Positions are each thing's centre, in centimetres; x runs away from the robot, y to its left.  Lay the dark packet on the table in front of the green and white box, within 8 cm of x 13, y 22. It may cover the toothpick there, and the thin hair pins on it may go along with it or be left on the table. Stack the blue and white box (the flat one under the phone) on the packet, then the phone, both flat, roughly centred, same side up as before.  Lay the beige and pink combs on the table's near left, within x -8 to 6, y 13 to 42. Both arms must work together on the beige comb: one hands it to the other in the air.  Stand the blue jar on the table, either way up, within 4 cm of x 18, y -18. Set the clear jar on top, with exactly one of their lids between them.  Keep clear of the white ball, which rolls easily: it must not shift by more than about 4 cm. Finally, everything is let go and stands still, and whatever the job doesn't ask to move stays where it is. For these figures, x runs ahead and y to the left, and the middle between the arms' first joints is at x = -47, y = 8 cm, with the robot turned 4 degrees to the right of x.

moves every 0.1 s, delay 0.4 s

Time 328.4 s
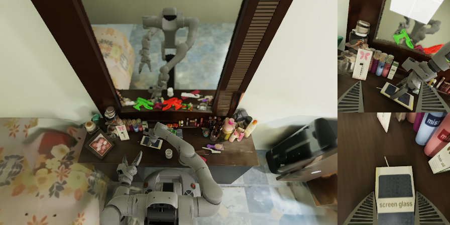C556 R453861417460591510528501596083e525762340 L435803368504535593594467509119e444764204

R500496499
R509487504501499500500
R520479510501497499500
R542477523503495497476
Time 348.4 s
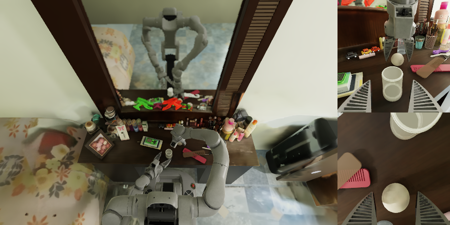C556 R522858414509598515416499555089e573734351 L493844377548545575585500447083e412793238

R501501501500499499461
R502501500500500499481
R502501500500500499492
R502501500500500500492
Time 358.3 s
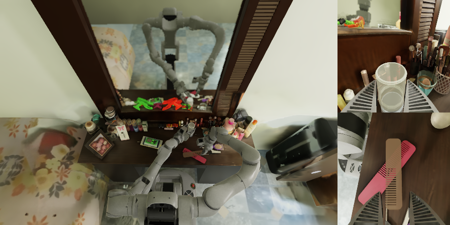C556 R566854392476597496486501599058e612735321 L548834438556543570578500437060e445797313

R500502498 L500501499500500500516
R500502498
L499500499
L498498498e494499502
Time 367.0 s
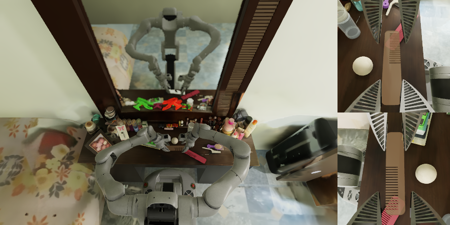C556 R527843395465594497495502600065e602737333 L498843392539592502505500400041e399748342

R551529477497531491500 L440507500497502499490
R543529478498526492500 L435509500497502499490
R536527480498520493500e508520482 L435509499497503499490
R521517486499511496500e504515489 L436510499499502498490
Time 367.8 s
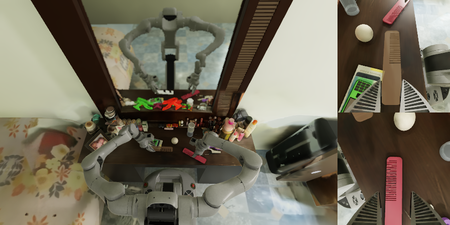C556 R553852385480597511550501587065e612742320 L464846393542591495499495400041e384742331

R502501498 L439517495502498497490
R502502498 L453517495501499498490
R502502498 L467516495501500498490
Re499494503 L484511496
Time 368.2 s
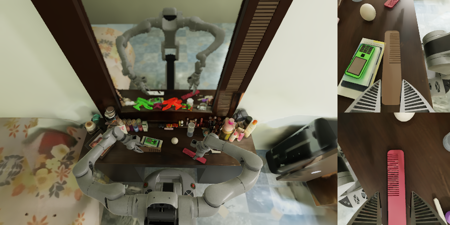C556 R554854383481598510552501585065e612743318 L439851393547588498500498400041e377740321

Re499493503 L494506496
R499496506 L499503498
L500502498e501497503
L501501497e501497503
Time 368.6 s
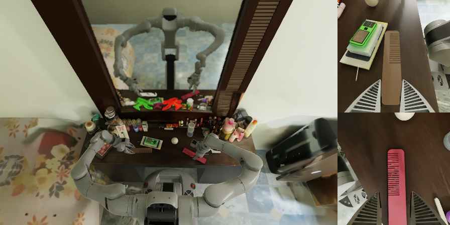C556 R554855382481598509552502585065e612743318 L422856392550587501501501400041e376741318

L499496505
L500498502
hold
hold
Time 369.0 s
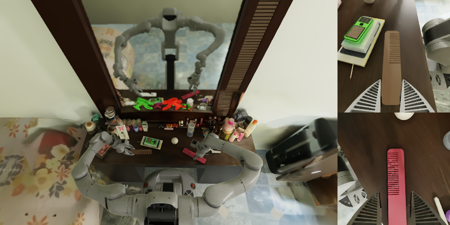C556 R554855383481598510552501585065e613742319 L421858391550587500501499400041e376742319

hold
hold
hold
hold
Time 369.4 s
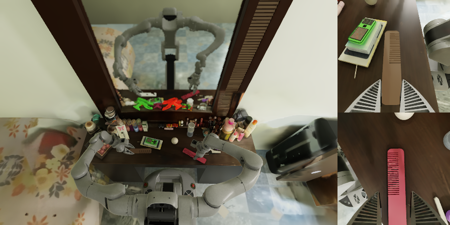C556 R555855383481598510552501585065e612742319 L421857392550587501501501400041e376741319

hold
R500501500 L500501500
R500502500 L500502500
R503508499499499499500 L500507501
R505514498 L500511500
R504516498499498500500 L500509499
R503516497 L500506499
R502511497 L499504500
R501506497 L499503500
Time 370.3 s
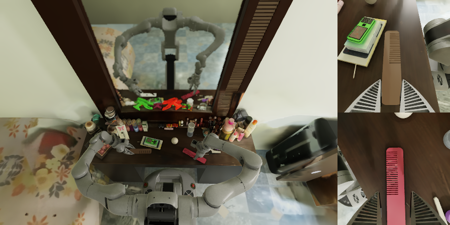C556 R555856383482598510552501585065e612742319 L421858392550586501501500400041e376742320

R500504498 L499502500499500501520e501495504
R500504498 L499502499499500501520e501495504
R500503498 L500494507502499500515
R501502498 L500495504
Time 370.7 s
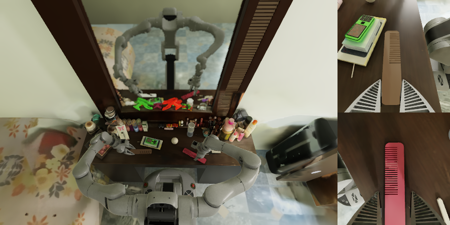C556 R556861383481598509551502586065e612743319 L422860392550586501501500400041e377743320

R501502498500500499462 L494485501502501498500
R500502498500500500462 L490473501505502497500
R500501498499500500482 L482458502512505493500
R500500499499500500487 L477448501517508489500
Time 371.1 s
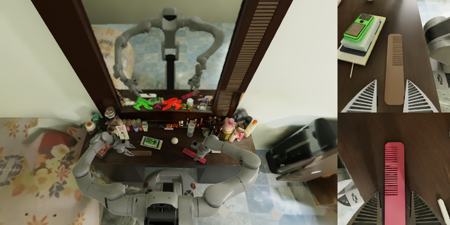C556 R556862383481598509551502586065e612744319 L421861391550587500501500400058e377741321

R499499499500500500487 L474454498517508490500
R499497499500500500487 L477461497515507491500
R492491499500499500490 L486478498509504495500
R484484500500498500490 L493493499503501499500
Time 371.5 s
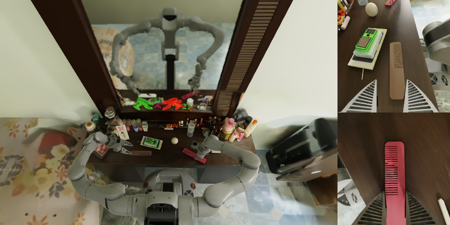C556 R557862383482598509551502586041e612744319 L419850392555583506497509400058e374738317

R464483502500494500490 L498497499
R449487501500491501490 L499498500
R438490499500489501490
R434493498499489501490
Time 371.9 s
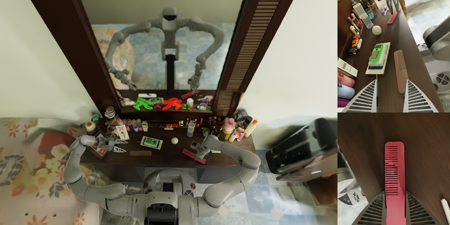C556 R554860381481598508550503587041e611744321 L410835392567573516490530405058e372736313

R433496496499489501490
R433496496499488501490
R432497495499489500490
R431497494500489500490e448510526
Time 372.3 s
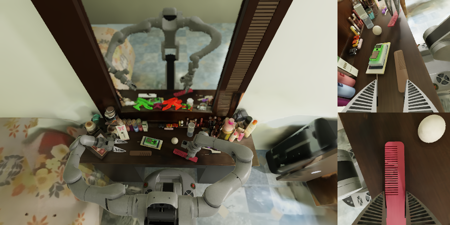C556 R533855382479598504539504592041e602743331 L410834392566573516490530405058e372736312

R431500493501490500490
R433502491501491499490
R432502491501492499490 Le501496505
R430501491502492500490 Le501496505
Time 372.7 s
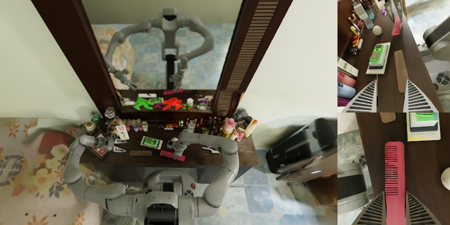C556 R510854381478597500526506596041e588745343 L410834392567573516490530405058e372736312

R431501491502491499490 L499491509503500499500
R433502491501491499490e433496498
R446505492501493499490 L500505495
R456505498502495500490 L500503497
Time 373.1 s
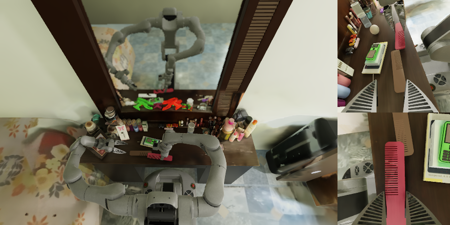C556 R483854379479598499514504599041e565749350 L410836390567573514490527404058e372736313

R476505498
R489503497
R497502499
hold
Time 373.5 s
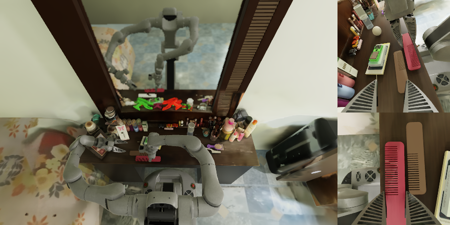C556 R457856377480598498503503600041e539749350 L410834391567572516490530405058e372735313

hold
hold
hold
R500501500
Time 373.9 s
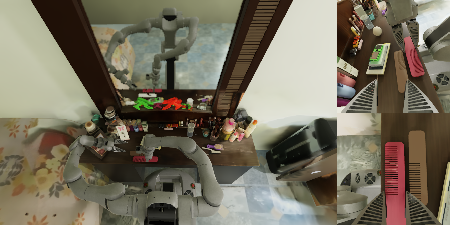C556 R452857376480598498502502600041e534750349 L410834392567572516490530405058e372735314

R501502501
R501506501
R502510501
R501508500
R500504499
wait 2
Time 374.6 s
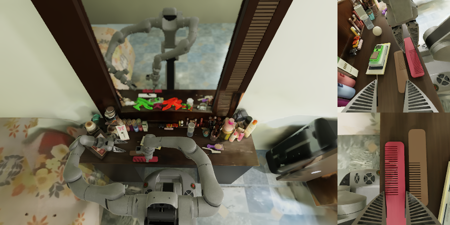C556 R452859377480598499502502600041e534751348 L410834392567572516490530405058e372735314

R500501500501500501521
R500501500501500501521
R499499500500501500515e500496501
R498498500e498495501
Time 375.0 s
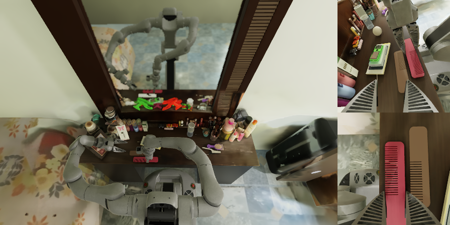C556 R453861376480598498502502600041e534752348 L410834392567572516490530405058e372735314

R500498504
hold
hold
R500499500
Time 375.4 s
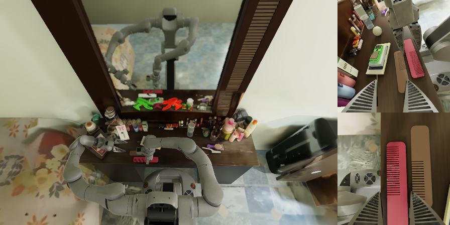C556 R452861376480598498502502600060e534752348 L410834392567572516490530405058e372735314

R500498499
R503489498499499500500
R506480497
R513467494497499500500
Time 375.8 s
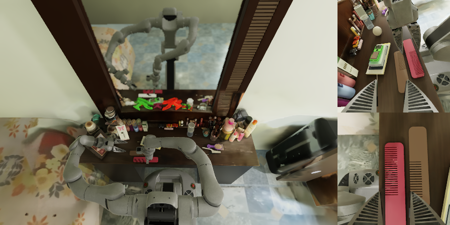C556 R453861376480598499502501600060e534751348 L410834392567572516490530405058e372735314

R519457492496498500500
R520459493497498500500
R518466494497498500500
R511479496e512476505
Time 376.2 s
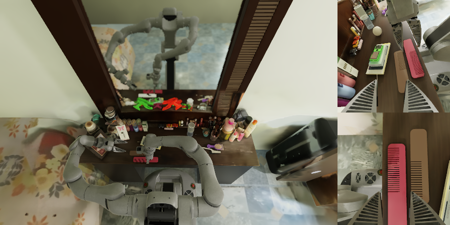C556 R453857375480598498501502600060e536749350 L410834392567572516490530405058e372735314

R505489500e505481503
R501495503
R499498501
hold
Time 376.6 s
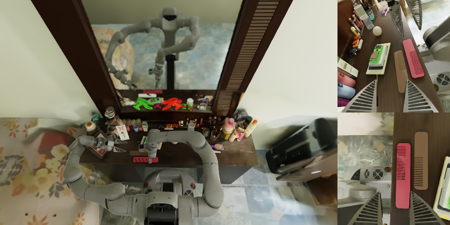C556 R461842371479597491497508600060e544738354 L410834392567572516490530405058e372735314

hold
hold
hold
hold
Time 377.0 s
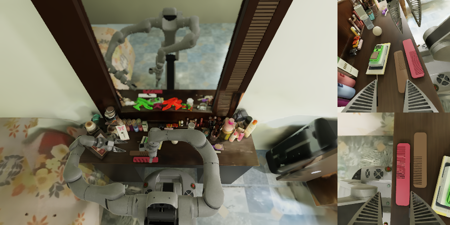C556 R461840371479597492497508600060e545734354 L410834392567572516490530405058e372735314

hold
hold
hold
hold
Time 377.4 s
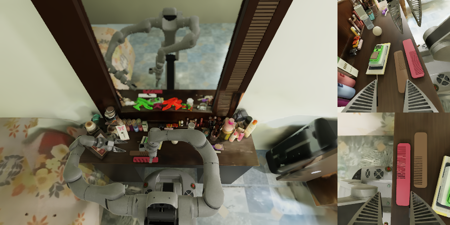C556 R461840371479597491497508600060e545734354 L410834392567572516490530405058e372735314

hold
hold
hold
hold
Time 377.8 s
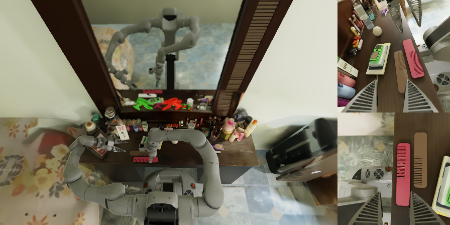C556 R461840371479597491497508600060e545734354 L410834392567572516490530405058e372735314

done
